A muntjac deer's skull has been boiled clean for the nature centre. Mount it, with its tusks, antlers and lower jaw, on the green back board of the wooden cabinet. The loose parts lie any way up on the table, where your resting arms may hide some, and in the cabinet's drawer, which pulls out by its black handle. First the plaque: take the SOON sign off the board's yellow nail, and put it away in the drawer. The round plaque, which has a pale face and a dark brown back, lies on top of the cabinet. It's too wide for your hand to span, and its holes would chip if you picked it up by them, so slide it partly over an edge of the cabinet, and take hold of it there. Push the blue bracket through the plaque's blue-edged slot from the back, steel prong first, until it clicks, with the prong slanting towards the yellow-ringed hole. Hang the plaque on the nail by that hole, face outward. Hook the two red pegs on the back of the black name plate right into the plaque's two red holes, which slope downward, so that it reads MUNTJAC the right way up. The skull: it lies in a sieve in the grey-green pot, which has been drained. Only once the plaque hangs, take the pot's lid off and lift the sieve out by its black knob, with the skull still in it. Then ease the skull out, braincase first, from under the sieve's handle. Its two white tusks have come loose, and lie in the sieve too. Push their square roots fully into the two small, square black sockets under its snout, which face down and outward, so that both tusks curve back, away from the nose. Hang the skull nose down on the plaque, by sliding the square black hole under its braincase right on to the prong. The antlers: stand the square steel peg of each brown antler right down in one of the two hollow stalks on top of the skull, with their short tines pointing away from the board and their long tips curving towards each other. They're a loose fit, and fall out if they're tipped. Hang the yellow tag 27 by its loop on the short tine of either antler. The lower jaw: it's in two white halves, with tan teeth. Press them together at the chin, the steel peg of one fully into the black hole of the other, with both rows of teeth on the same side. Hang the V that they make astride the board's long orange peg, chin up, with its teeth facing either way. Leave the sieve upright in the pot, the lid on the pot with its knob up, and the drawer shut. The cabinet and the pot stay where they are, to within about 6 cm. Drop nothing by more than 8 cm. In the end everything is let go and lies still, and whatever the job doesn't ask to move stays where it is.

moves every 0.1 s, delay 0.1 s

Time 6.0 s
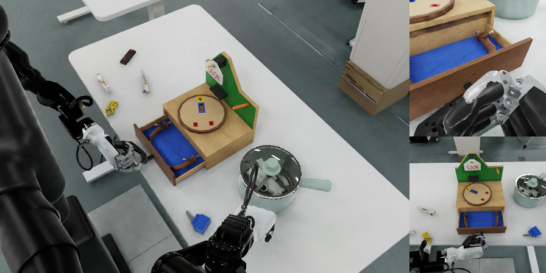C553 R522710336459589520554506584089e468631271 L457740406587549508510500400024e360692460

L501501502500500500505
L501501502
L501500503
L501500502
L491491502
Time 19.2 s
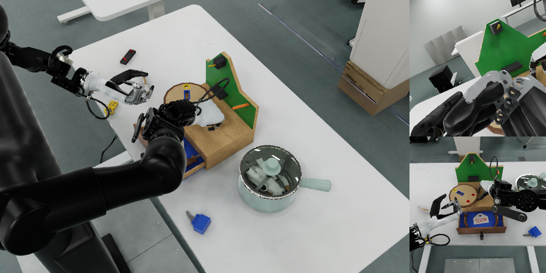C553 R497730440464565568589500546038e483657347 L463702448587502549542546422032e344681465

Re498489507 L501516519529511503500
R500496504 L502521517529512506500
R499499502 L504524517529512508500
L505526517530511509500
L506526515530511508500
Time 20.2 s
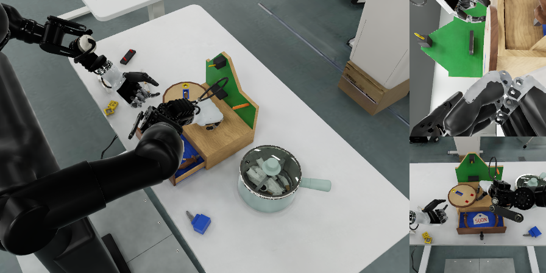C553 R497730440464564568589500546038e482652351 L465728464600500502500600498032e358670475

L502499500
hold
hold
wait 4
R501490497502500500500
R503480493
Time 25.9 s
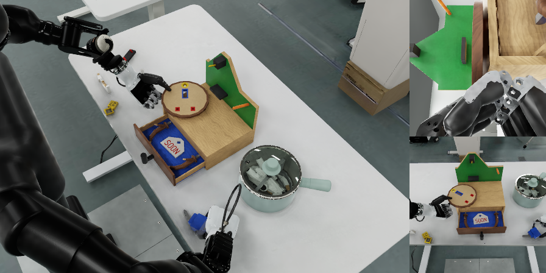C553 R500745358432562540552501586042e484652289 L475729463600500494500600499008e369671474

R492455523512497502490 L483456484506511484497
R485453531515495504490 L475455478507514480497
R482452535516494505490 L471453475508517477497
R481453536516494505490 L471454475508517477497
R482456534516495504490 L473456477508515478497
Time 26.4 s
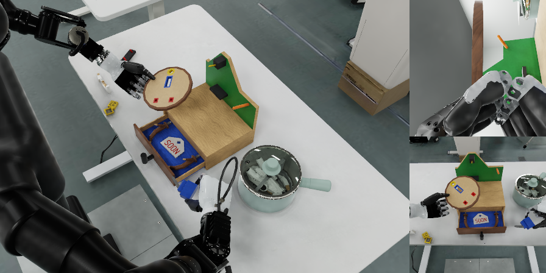C553 R493722373425547547545484588042e483647286 L465705452589469468535593507008e355663476

R481457533516495504490 L474457476508515479497
R480457534516494504490 L474457476508515479497
R480457535516494504490 L475456476508516478497
R479457536516494505490e504512509 L475456475507516478497
R478457535516493505490e504515511 L476455475507515478497
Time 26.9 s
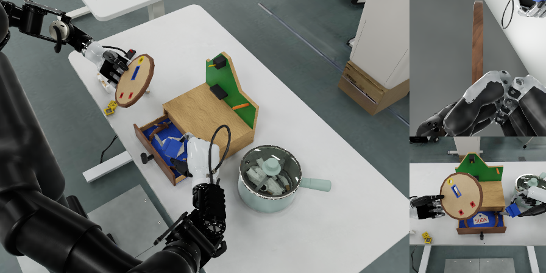C553 R484698390418526551540462583042e485648289 L452681438556445438571570503008e347657476

R477462532514494506490 L475455475508515478497
R476456537516494506490 L480462480506513482497
R473450541518493506490 L485469484505511485497
R472456535516493504490 L492483492503505492497
R473463528513494503490e502520521 L498493498
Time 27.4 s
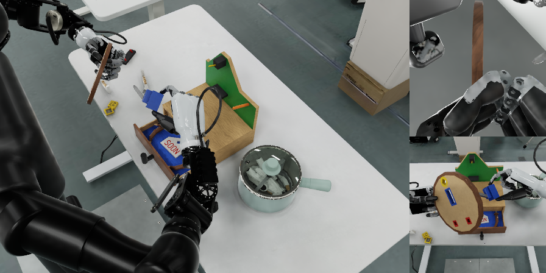C553 R473675408411503546536443574042e488655298 L441663428521441422589545490008e346654476

R472472518507497502490e500516510
R469486508501498503490
R482491502
R495495501
R500498501
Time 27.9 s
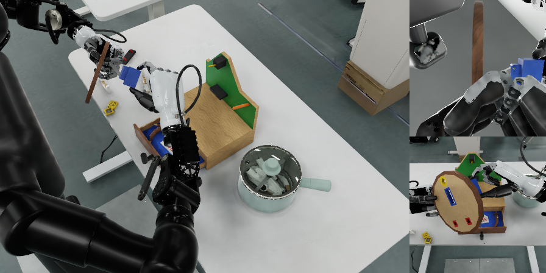C553 R461665415409496542535438570042e488659303 L441662427520441422589544490008e346654476

R500498501
R500498501
R500498501
R500498501
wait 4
R499499500
R498499500501500500490
R498499499
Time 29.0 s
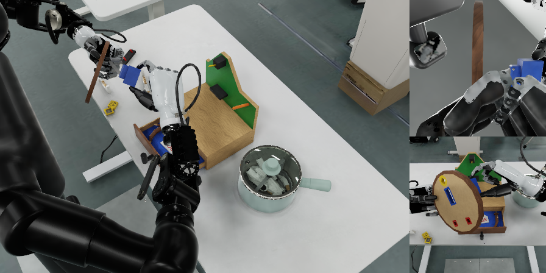C553 R461665415409496542535437569042e488659303 L441662428520440422589544490008e346654476

R498500499
R497500500e497509497
R498500500501501500490e497511497
R497505499
R497502499
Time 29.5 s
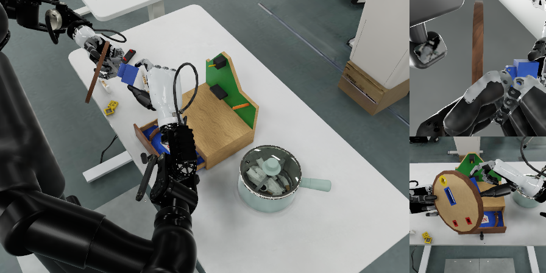C553 R460664415410496543535435568042e488661302 L441662428520440422589544490008e346654476

R497501499
R497501500501500500490
R498501500
R497501500
R498501499e497509498
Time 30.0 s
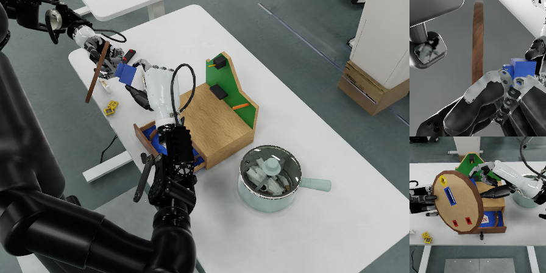C553 R459663415410496543535435567042e488662302 L441662428520440422589544490008e346654476

R498501499e497509498
R497504499
R496501500
R497500500
R497500500
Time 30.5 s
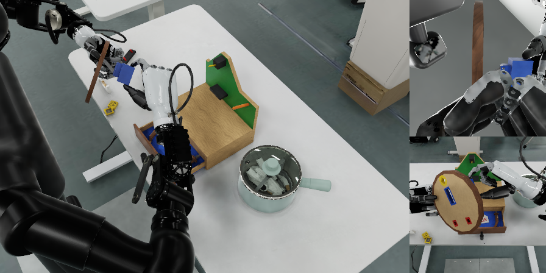C553 R458663415410496543535435567042e487664302 L441662428520440422589544490008e346654476

R497500500
R497500500
R498500500
R498500500e498506499
R497500500e498506499
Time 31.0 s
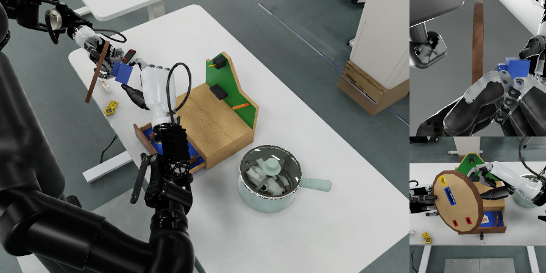C553 R457662415410496543535434567042e487664302 L441662428520440422589543490008e346654476

R496502499
R497501500
R498501500
R497500500
R497500500
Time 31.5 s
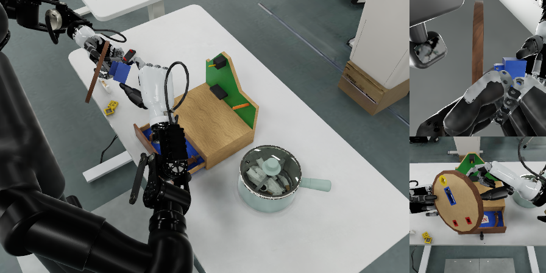C553 R456662415410496543535435567042e486666302 L441662428520440422589543490008e346654476

R497500500
R497500500
R497500500
R498500500
R497499500
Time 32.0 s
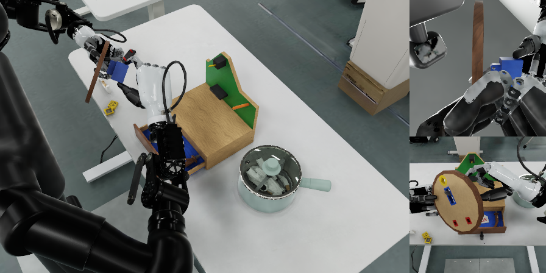C553 R455662415410495543535435567042e486666302 L441662428520440422589543490008e346654476

R497499500
R497500500
R498500500
R497500500
R497500500
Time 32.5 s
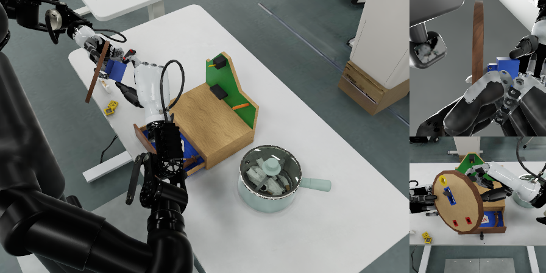C553 R454661416410496543535435567042e486665302 L441662428520440422589543490008e346654476

R497500500
R497499500
R497499500
R497500499
R498500500
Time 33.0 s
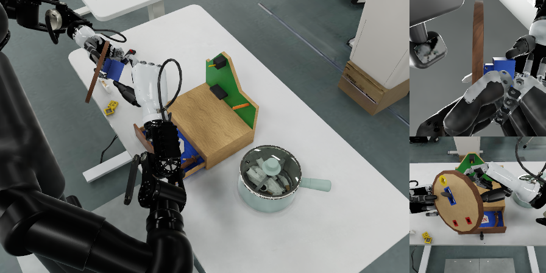C553 R452660416410495543535435567042e487665302 L441662428520440422589543490008e346654476

R498500500
R497500500
R497500500
R497500500
R497499500
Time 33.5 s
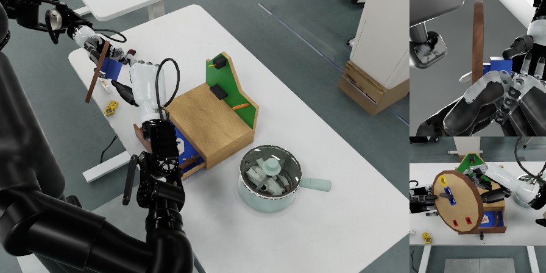C553 R451660416410496543535435567042e487665302 L441662428520440422589543490008e346654476

R497499500
R498500500e498505500
R497499500e498505500
R496500499
R495499499
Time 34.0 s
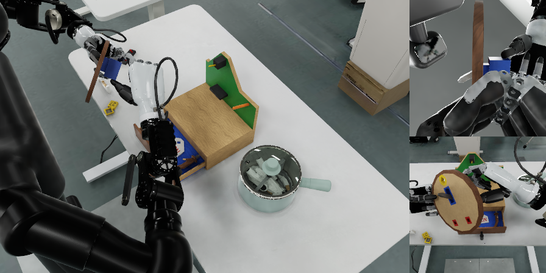C553 R451660416410496543535435567042e486666302 L441662428520440422590543490008e346654476

R495498499
R495498499500498500490
R494498498
R494498498500499499490
R494497498500500499490
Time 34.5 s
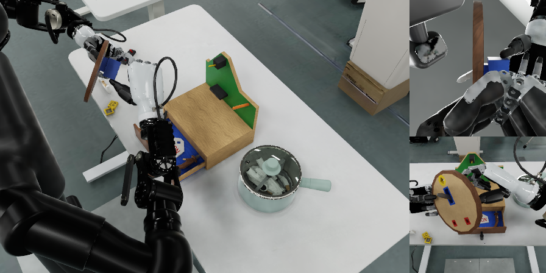C553 R450660416410496544536435568042e486666302 L441662428520440422590543490008e346654476

R494497497500501499490
R495498497
R495497497499500499490
R496498497498502498490
R496498497498503497490
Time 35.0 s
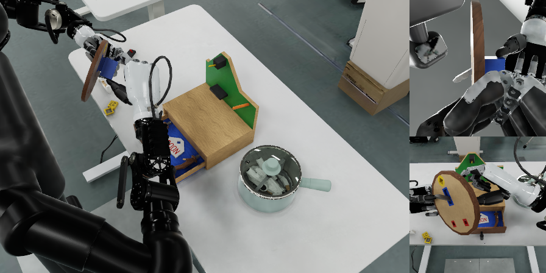C553 R449659415411498546537436568042e486665301 L441662428520440422590543490008e346654476

R497498498
R497498498499502499490
R496498498499503498490
R496497497499503498490
R497497498
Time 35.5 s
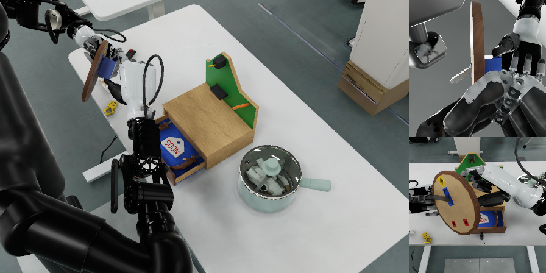C553 R448658415414502551539437567042e487663300 L441662428520440422590543490008e346654476

R496497498499501498490e498502497
R496497498499502497490e498502497
R495498497498503498490
R495498498
R495498498499501499490
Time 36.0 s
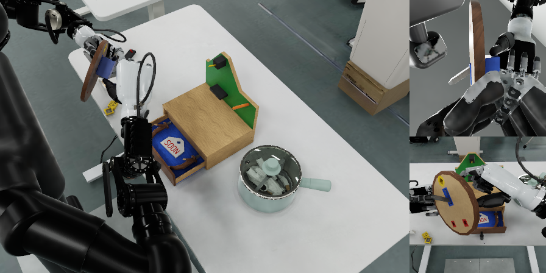C553 R447658415417507556540438567042e486663299 L441662428520440422590543490008e346654476

R495498498498502498490
R495497498498502498490
R495497498499501498490
R495498499500501498490
R494498499499502498490
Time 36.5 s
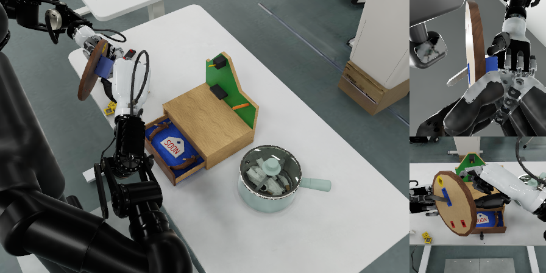C553 R447657415420511560542439567042e487661299 L441662428520440422590543490008e346654476

R494497499499502498490
R494497499
R494498499499500499490
R493498498499501498490
R493497498
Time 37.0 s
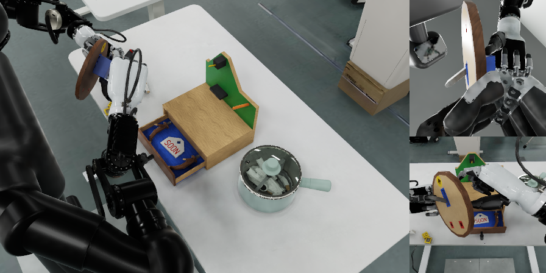C553 R446657414424514563544439567042e487661300 L441662428520440422590543490008e346654476

R493497499499500499490
R493498499
R493497500501498499490
R493498500502497500490
R493498500502497500490
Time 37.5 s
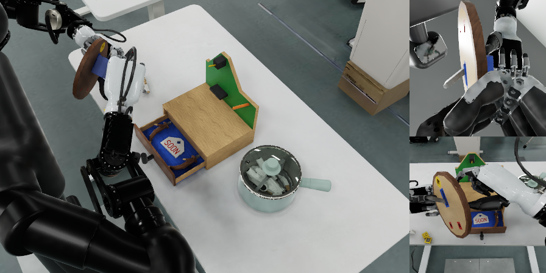C553 R445656414425516564544440566042e488660301 L441662428520440422590543490008e346654476

R494498499
R495498499
R495498499
R495498499
R495498499
R495498499
R495498499
R495498499
R497500500503494503490
R500502501505490506490
R504504502506489506490
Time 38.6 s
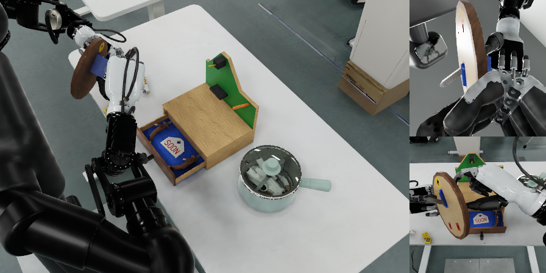C553 R444657415421512560541439567042e487661301 L441662427520440422590543490008e346654476

R505504502506490506490
R505504502505490506490
R505504502505490506490
R505505502505491506490
R504505502505491505490
